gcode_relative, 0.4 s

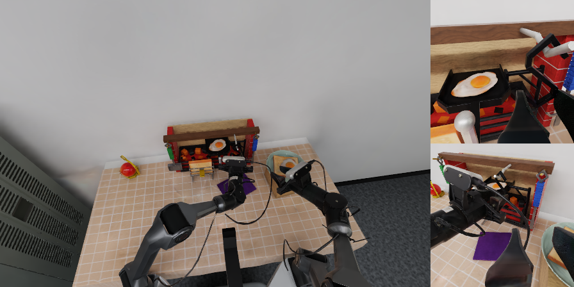R 281 -244 265, 82 46 -33, 48 -87 -1, 42. L 425 -108 200, 97 -19 -14, -20 -98 -3, 37. Camera -121 14 939, 65 -4 -76, -10 -99 -3

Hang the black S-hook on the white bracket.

T1 G91 G1 X0.0 Y0.0 Z0.0 A0.0 B0.0 C0.0 S41.6
T2 G91 G1 X0.4 Y0.2 Z0.5 A-0.1 B-0.3 C-0.1 S55.6
